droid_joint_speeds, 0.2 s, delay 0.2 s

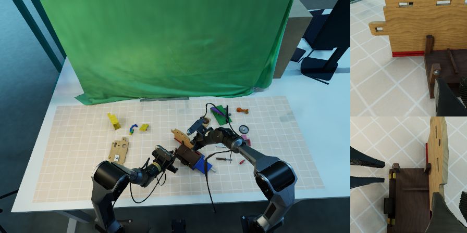R joints 27 102 -67 28 31 -43, 366 -51 108, 34 44 -83, 76 -65 -4, 24. L joints -37 106 -29 8 -46 1, 323 50 50, 67 -57 -47, -66 -75 -3, 19. Camera -112 33 1027, 56 0 -83, -2 -100 -2

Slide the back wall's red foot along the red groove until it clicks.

[0.11, -0.07, 0.08, -0.40, 0.02, 0.52, 0.76, 0.36, -0.16, -0.18, 0.77, -0.07, -0.44, 0.81]
